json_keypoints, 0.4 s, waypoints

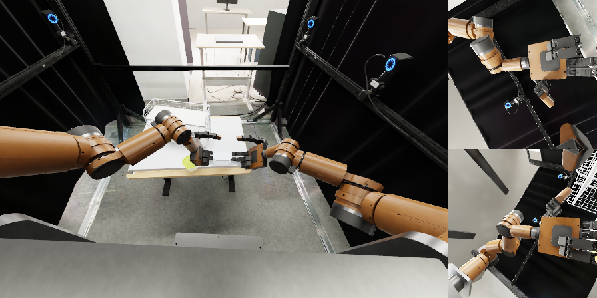R 675 -72 169, 14 92 37, 26 -39 88, 150, tips -96 -46 167, -183 -205 113, -161 -228 101, -37 -90 43, -19 -109 36. L 676 26 169, 28 -96 7, -23 -14 -96, 151, tips -94 46 167, -185 207 107, -163 232 100, -37 90 43, -18 109 35. Base. Head 0 50. Camera 96 -4 835, 64 0 -76, 4 -100 3
{"right": {"points": [658.6, -182.2, 124.2, 653.2, -38.4, 93.6, 697.4, -105.4, 243.5], "thumb": [-95.5, -45.9, 167.2], "index": [-183.4, -205.1, 112.9], "middle": [-161.3, -228.0, 101.4], "ring": [-37.0, -90.1, 43.3], "little": [-18.6, -109.0, 35.7]}, "left": {"points": [642.4, 141.2, 160.8, 656.6, 14.5, 87.1, 696.0, 38.4, 251.7], "thumb": [-93.9, 46.1, 166.7], "index": [-185.3, 207.3, 107.3], "middle": [-163.1, 231.7, 99.6], "ring": [-36.7, 90.4, 43.1], "little": [-18.5, 109.2, 34.7]}, "base": [0.0, 0.0, 0.000], "head": [0.000, 0.869]}

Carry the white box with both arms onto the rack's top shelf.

{"right": {"points": [657.6, -175.9, 136.2, 651.9, -32.1, 105.7, 696.2, -99.1, 255.5], "thumb": [-94.9, -45.3, 167.4], "index": [-185.7, -205.5, 106.7], "middle": [-163.5, -228.4, 95.2], "ring": [-37.3, -90.3, 42.8], "little": [-18.8, -109.2, 35.5]}, "left": {"points": [641.3, 136.4, 173.3, 655.2, 9.6, 99.5, 695.1, 33.5, 264.1], "thumb": [-94.1, 46.0, 166.8], "index": [-186.5, 207.5, 103.8], "middle": [-164.6, 232.0, 95.2], "little": [-18.7, 109.3, 34.3]}, "base": [-0.3, 0.2, 0.000]}
